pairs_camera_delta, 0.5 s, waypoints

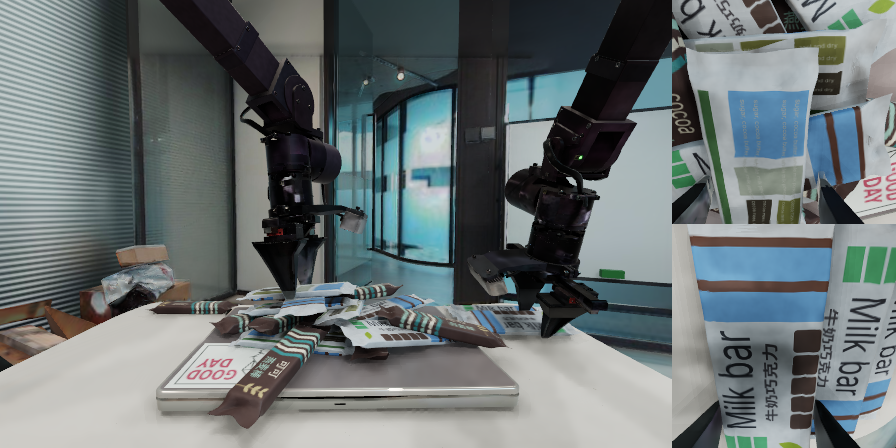R 291 137 446, 0 95 33, 2 -33 95, 50. L -50 80 402, 9 99 -5, -20 -3 -98, 61. Camera 181, 0 -100 -5

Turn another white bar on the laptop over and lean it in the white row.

R: position x=+1 y=+1 z=+5 rotation rx=+1.2 ry=-0.1 rz=+0.0 grip=-43 | L: position x=+1 y=+3 z=+2 rotation rx=+0.2 ry=-0.3 rz=+0.1 grip=+1
